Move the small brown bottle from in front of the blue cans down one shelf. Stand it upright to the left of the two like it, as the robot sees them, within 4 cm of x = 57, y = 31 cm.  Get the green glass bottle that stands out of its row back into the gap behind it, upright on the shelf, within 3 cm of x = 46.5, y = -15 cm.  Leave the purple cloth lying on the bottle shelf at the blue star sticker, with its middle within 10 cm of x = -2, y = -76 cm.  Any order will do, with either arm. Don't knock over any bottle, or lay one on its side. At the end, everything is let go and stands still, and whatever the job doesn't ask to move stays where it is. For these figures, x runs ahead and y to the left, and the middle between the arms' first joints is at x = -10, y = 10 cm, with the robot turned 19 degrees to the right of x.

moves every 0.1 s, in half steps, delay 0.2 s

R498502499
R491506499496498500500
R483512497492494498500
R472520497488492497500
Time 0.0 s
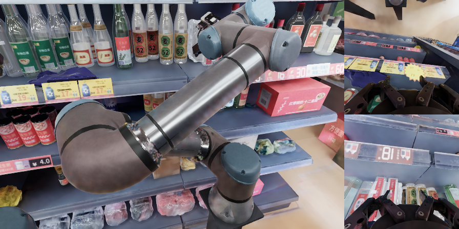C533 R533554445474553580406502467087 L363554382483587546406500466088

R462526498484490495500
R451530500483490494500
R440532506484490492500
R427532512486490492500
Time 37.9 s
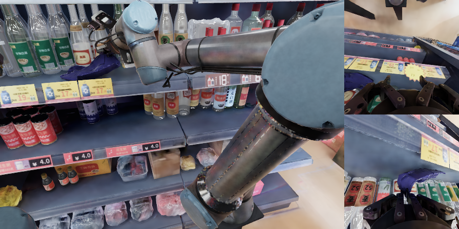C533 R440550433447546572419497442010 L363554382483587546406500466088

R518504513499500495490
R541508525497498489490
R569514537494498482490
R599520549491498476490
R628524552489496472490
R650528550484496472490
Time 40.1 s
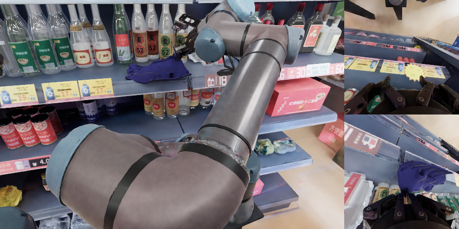C533 R505555437451558565420500440009 L363554382483587546406500466088

R506494501504502505490
R504498500
R502500501
R500498500
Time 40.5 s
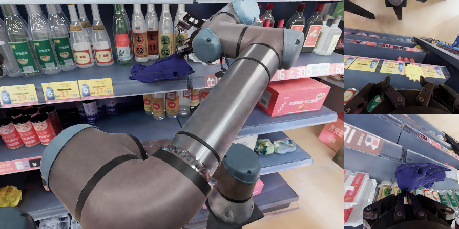C533 R507553438451553569419500442009 L363554382483587546406500466088

hold
hold
R502500501
R511504505
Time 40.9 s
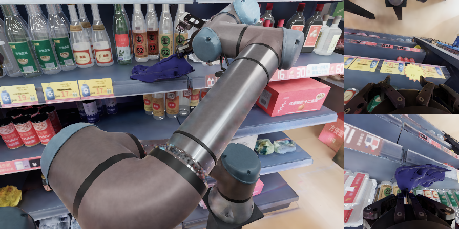C533 R507553438450553569419500442009 L363554382483587546406500466088

R523510512497498498490
R538516518495498497490
R554520523493496496490
R568526527490494496490
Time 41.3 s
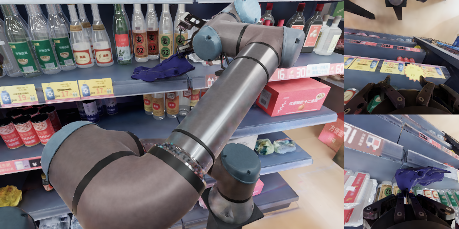C533 R508553438450553568419500441009 L363554382483587546406500466088

R580528530490490496490
R590528529491488499490
R598528527493488503490
R605524524495486504490
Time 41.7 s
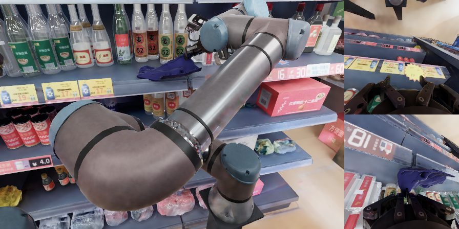C533 R515556441449556565420499439009 L363554382483587546406500466088

R607520521499486509490
R607514516503486511490
R606506511506486513490
R604500507511488513490
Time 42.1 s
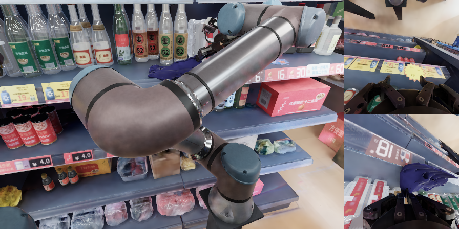C533 R527559444445557561424496435009 L363554382483587546406500466088

R601494503512490515490
R596488500515490514490
R590484499517492515490
R582482496518494513490
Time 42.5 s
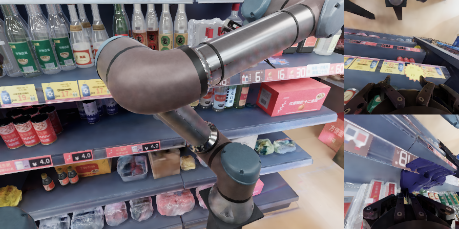C533 R540559446439551560428495431009 L363554382483587546406500466088

R570482496516496512490
R557484495515498509490
R543488496512500507490
R527492498507500504490
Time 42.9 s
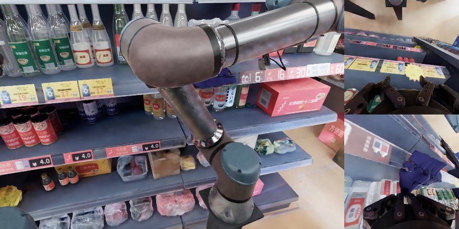C533 R550557445434543562430496429009 L363554382483587546406500466088

R515496498
R507498500
hold
hold
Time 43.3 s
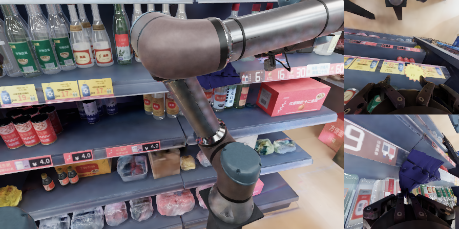C533 R554555445434539564430497429009 L363554382483587546406500466088

hold
R514498504
R550488514498500499491
R608474533496504495491
R677464556493506493491
R744460581490510489491
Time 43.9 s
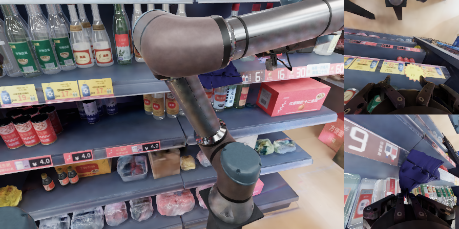C533 R556555446434539563430497429009 L363554382483587546406500466088

R709470569492508490491
R750478585490510489491
R787494598488512488491
R736500581492510490491
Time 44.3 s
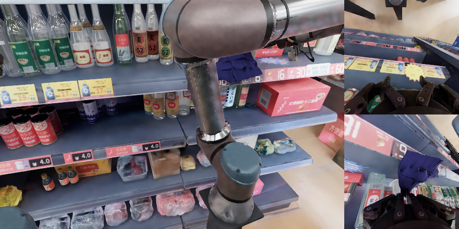C533 R580550453437544564428497431009 L363554382483587546406500466088

R772518596490514489491
R700518571494510491491
R731536583492512490491
R749552591492514490491
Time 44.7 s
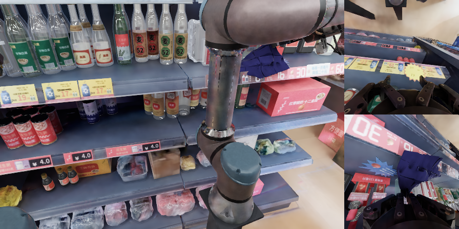C533 R611550464442549565424497435009 L363554382483587546406500466088

R701548574494510491491
R704558576495512492491
R682560567495510492491
R649554556497508493491
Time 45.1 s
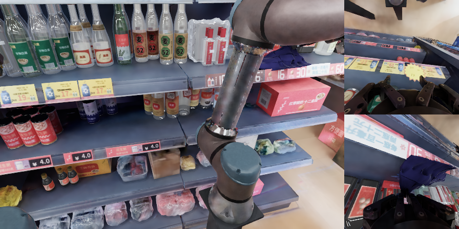C533 R638554474447553566421498439009 L363554382483587546406500466088

R604540540498506496491
R563526524
R532514513
R515508507
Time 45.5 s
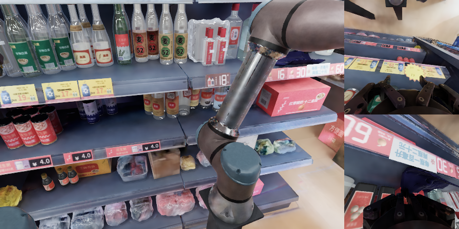C533 R657561480451556567419500441009 L363554382483587546406500466088

R507504504
hold
hold
hold
